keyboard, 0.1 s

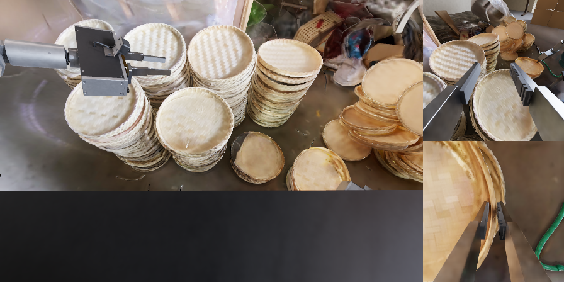R 546 818 158, 22 94 25, 77 -1 -63, 11. L -119 356 385, 85 42 33, 37 0 -93, 38. Base. Camera 961, 0 89 45, 100 0 0

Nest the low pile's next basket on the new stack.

R> a20 w12 x11
